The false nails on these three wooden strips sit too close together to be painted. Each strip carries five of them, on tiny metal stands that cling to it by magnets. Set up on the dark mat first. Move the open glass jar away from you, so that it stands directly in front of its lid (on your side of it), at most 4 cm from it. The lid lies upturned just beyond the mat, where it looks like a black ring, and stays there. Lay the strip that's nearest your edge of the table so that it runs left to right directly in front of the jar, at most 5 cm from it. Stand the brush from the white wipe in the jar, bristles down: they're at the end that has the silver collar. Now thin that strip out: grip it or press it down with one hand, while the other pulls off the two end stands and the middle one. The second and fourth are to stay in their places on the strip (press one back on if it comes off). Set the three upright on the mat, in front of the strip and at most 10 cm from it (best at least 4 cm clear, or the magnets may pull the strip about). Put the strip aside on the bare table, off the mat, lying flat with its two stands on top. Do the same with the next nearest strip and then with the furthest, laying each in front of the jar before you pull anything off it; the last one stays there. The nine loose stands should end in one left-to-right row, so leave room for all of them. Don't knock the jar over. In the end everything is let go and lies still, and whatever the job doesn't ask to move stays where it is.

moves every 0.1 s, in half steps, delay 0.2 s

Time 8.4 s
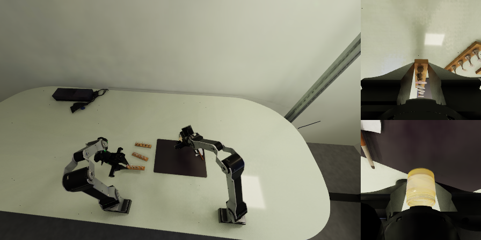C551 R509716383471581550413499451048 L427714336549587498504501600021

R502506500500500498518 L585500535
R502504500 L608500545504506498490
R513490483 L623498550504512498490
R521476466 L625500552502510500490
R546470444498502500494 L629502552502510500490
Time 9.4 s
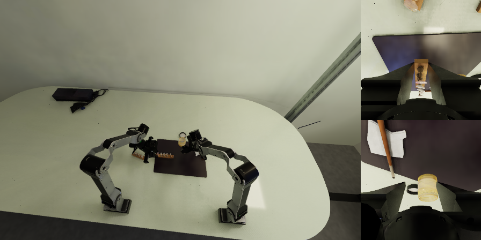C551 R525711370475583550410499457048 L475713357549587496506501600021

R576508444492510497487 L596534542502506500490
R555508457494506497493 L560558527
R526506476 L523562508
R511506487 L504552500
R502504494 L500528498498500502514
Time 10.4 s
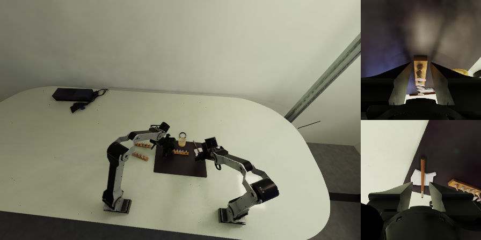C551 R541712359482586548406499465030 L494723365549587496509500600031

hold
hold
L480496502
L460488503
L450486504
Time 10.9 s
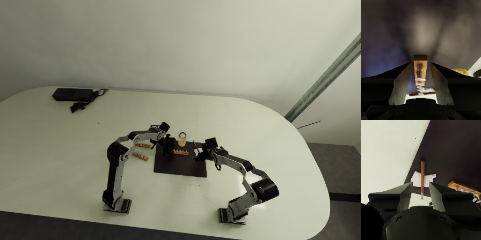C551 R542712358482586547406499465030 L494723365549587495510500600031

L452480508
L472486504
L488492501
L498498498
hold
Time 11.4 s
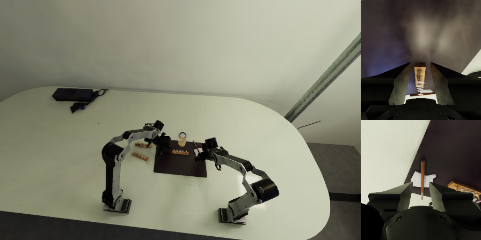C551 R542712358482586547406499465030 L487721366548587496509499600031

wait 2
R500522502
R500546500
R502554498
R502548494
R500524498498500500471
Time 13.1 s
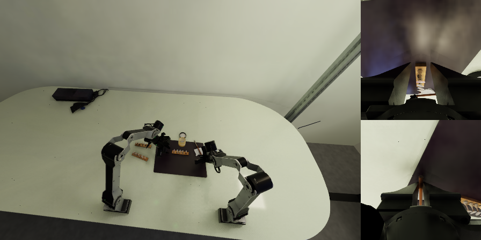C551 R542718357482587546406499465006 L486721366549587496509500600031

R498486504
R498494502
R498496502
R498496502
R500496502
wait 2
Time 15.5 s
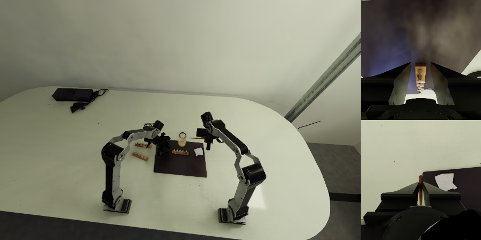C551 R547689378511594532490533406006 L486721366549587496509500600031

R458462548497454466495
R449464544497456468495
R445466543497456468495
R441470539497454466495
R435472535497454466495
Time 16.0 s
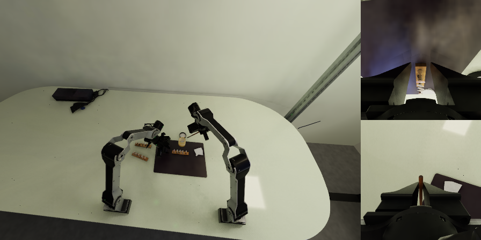C551 R537680388525590536537525411006 L486721366549587496509500600031

R434480531497456468495
R434486529498460470495
R447496520498470478495
R457504514499476484495
R476532506499488490495
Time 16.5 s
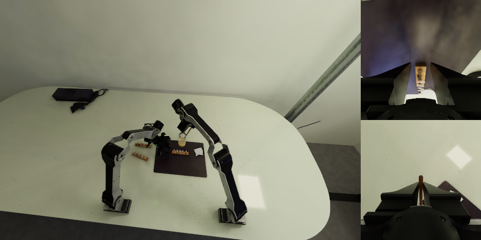C551 R522675394534583544571508430006 L486721366549587496509500600031

R486556499
R487576491
R489578483
R489558485
R493540487
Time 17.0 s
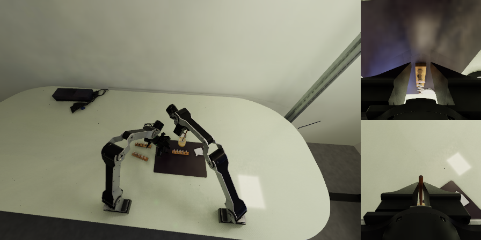C551 R518686394535582545575505434006 L486721366549587496509500600031

R496520494502502500529
R498508498502502502529
R498502500502500502521
hold
hold
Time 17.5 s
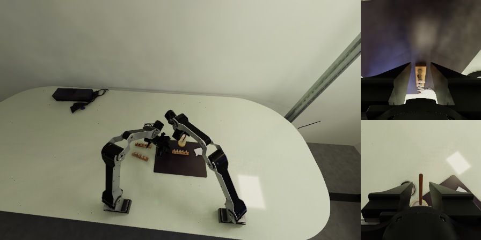C551 R517690393535582545575505434033 L486721366549587496509500600031

R500504500
R500504500
R491482487
R482460475
R483462467497504508500
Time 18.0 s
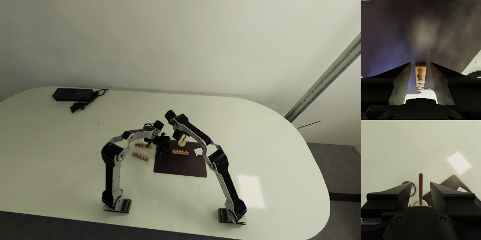C551 R517691392535582545575505434033 L486721366549587496509500600031

R489472469493508519500
R507502465487514533505
R523524466481520542505
R535538465478524546500
R535544463478524546500
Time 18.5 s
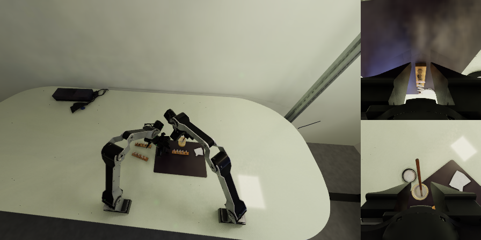C551 R514687384519591536568514428038 L486721366549587496509500600031

R533546459478524548500
R533546459478524548500
R535546459478524546500
R533546459478522546500
R533546457476522546506
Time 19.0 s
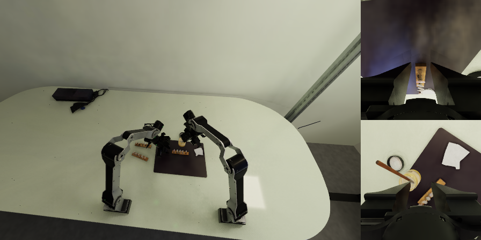C551 R521698376483597518543524413038 L486721366549587496509500600031

R533546457476524546506
R527546460476524546505
R523546462476524548500
R510546471476524548500
R498548478476524548500
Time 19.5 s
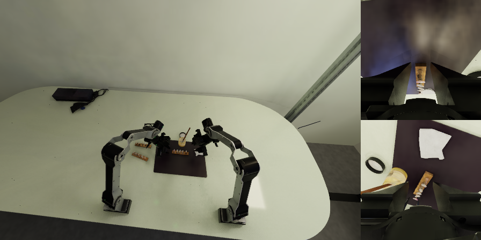C551 R527707367446584507516519403045 L486721366549587496509500600031

R479550486476522546500
R469550488476520546500
R471542494481516538500 L512498499501500510500
R478536496484514529500 L524494498502500520500
R482526497491508517500 L540490499504502526500
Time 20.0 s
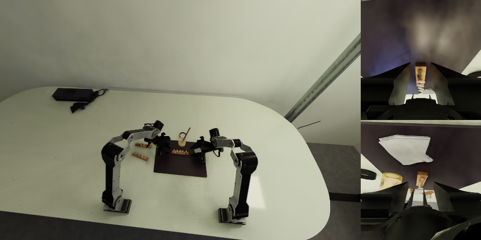C551 R522717365418557507493503400045 L486721366547588495509501600031

R484522497497502506500 L548488498504504528500
R492512499498500502460 L542492497504502526500
R496506498498500500460 L538494497504502522500
R498502498498500500469 L522498498501502512500
R498502498498500500481 L512500499
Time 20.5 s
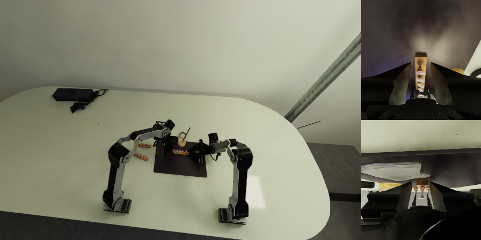C551 R520721366415551509489499401020 L493718365527596498509500600031

R498502498498500500481 L504502500
R500502498498500500481 L502502500
hold
hold
R500502500 L500502502
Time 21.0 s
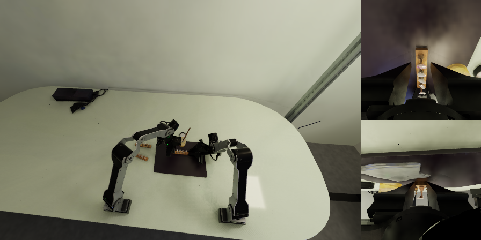C551 R520721365415551509489499401020 L495718365525597497510500600031

R500504500
R500504500
R500504498
R500504498
hold
R498500500500500500514
R500496500500500500510
R492496501500500500508
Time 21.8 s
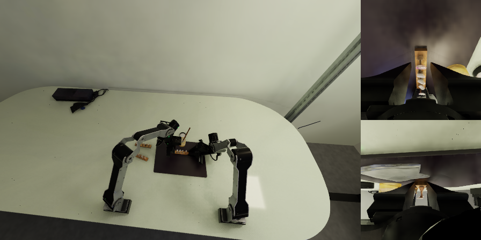C551 R520722365414551509489498401021 L495719365525597497510500600031

R484494505
R486496503502500500471
R494498502504498500471
R502496504502500500480
R502496504502502500481
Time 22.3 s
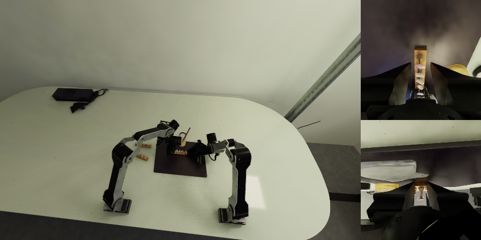C551 R517722365414551508489497401021 L495719365525597497510500600031

R502498504502502500481
R502498504
R502498504
R502498504
hold
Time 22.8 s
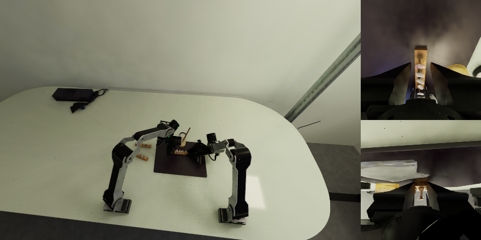C551 R517722365414551508489498401021 L495719365525597497510500600031

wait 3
L496502498
L494502495
L494500497500500500469
L496500498500500500469
L500496500502500500482
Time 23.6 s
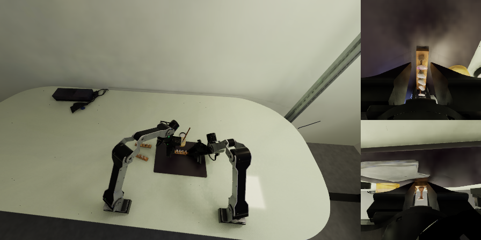C551 R517722365414551508489498401021 L494719364524597497510501600019

L500496500502500500487
L500496500502500500487
L500496502502500498487
L502482502
L502468502
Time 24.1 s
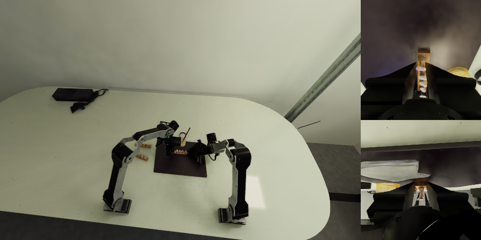C551 R517722365414551508489498401021 L494719364524597497510501600014

L501456486
L502452474
L539472459
L578494449
L604508445
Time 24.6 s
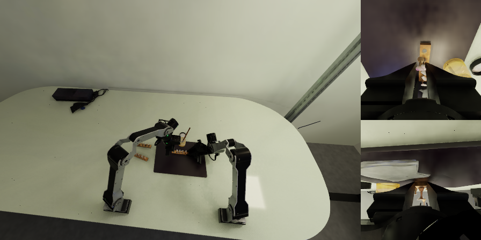C551 R517722365414551508489498401021 L495710362526597499507499600014

L606514447
L604512451
L604512451
L565532461
L526552472
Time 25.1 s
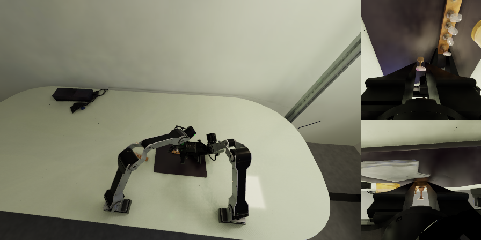C551 R517722365414551508489498401021 L520712350525597498508500600014

L499554484
L493548491
L496526496498500502519
L498512498498500502519
L500506498500500502516
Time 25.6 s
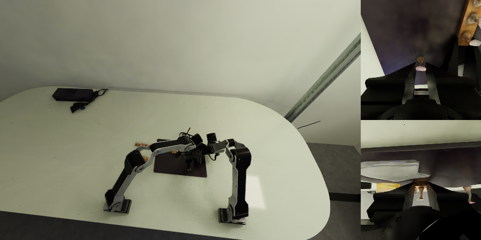C551 R517722365414551509489498401021 L523720346525597498510500600016

L500506498
L500504500
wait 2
L500478500500500500506
L500452500500500500505
L465452533
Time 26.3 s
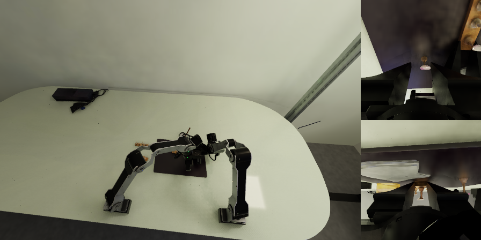C551 R517722365414551509489498401021 L522720346524597497509500600033

L429464568
L401480588
L393488587
L434508554
L474526528
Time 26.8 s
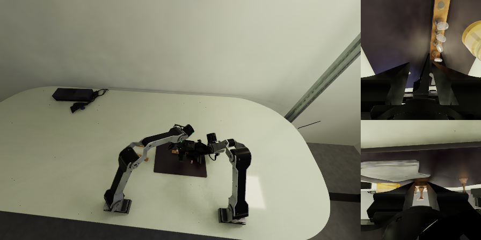C551 R517722365414551509489498401021 L508714360524597499511498599036

L500530504
L502532498
L500518496496502500464
L502506496498502498464
L502500496498502498477
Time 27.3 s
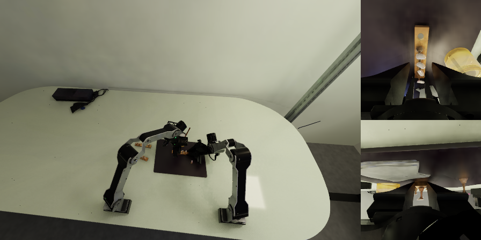C551 R517722365414551509489498401021 L504719365524597499508499600023

L502498496498502498486
L502498496498502498486
L503498494498502498486
L502484496
L500470498
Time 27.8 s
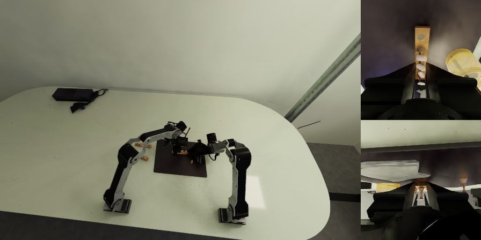C551 R517722365414551509489498401021 L504719364524597498509499600015

L497458484
L502448474
L502462478
L501484486
L498498494
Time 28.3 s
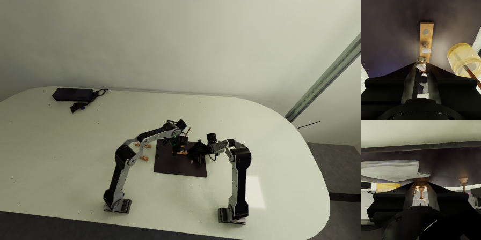C551 R517722365414551508489498401021 L504711361525597499509499600015

L498502496
L498500496
hold
hold
hold
hold
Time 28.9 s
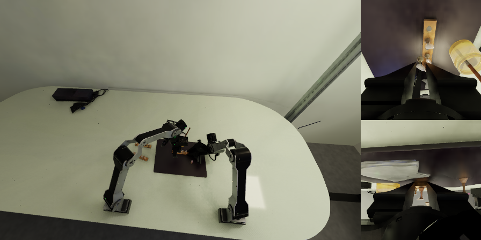C551 R517722365414551508489498401021 L504711361525597498509499600015

L528504476
L558508453
L579510437
L579512439
L549528460
L520546474
L499548488
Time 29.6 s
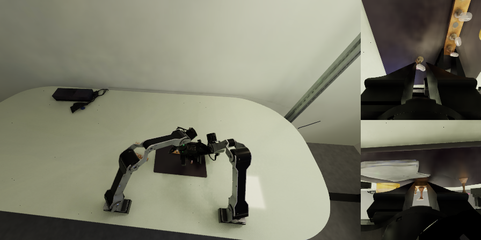C551 R517722365414551508489498401021 L519713347525597497510500600015

L492542495
L496522502500500502518
L498508504502500500518
L500502506502500500515
L500500506
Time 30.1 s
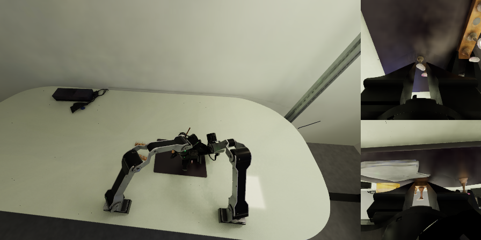C551 R517722365414551508489498401021 L518721346524597497510501600030

L500498506
L500500506
L500500504
L500474502500500500505
L500448502500500500505
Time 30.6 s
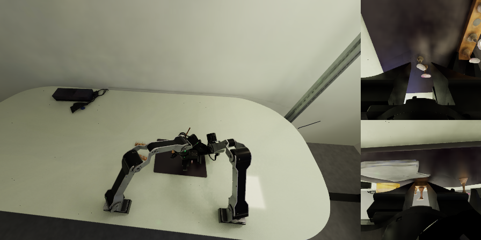C551 R517722365414551508489498401021 L518721346524597497509501600032

L493452535
L489464567
L479482588
L475492588
L487512559
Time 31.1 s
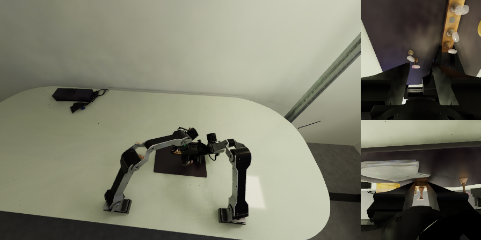C551 R517722365414551508489498401021 L516713355524597498511499599036

L497530534
L503536512
L504532504
L502518500500500498464
L502506500500500498464
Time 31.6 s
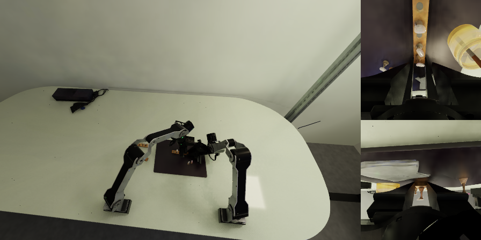C551 R517722365414551508489498401021 L514718364524597498509500600036

L500500498498500498477
L502498498498502500488
L502498498500502498488
L502500498500502498488
L502484498
L502470498
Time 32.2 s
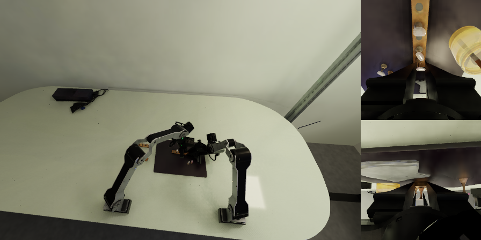C551 R517722365414551508489498401021 L514719364524597498509499600013

L499456486
L502446476
L500462480
L501484486
L500500494
